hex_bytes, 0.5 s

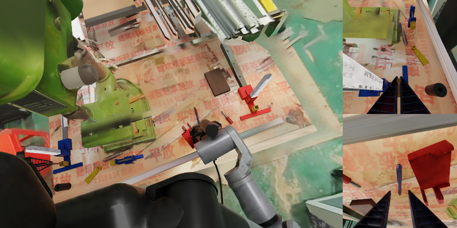R 44 784 179, -8 94 34, -97 0 -24, 36. L -587 718 21, 75 63 20, 26 0 -96, 7. Camera 843, -11 95 29, 99 11 0

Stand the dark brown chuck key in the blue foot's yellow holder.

800800800800800800A527AC7FA844800800800FFF
